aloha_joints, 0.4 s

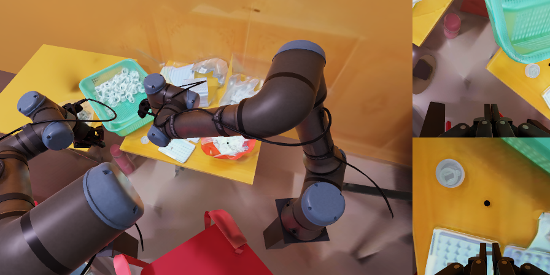R joints -27 -120 -96 -55 91 -6, 399 112 41, 0 0 -100, 93 -36 0, 10. L joints -53 -62 -142 -72 74 18, 310 360 125, 10 -29 -95, 32 -90 30, 4. Camera -193 -28 964, 52 -2 -86, -6 -100 -1
[-0.923, -1.087, -2.481, -1.259, 1.296, 0.320, 0.04, -0.469, -2.098, -1.681, -0.959, 1.585, -0.104, 0.12]

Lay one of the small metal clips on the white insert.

[-0.923, -1.088, -2.481, -1.259, 1.296, 0.320, 0.05, -0.467, -2.102, -1.669, -0.964, 1.586, -0.060, 0.00]
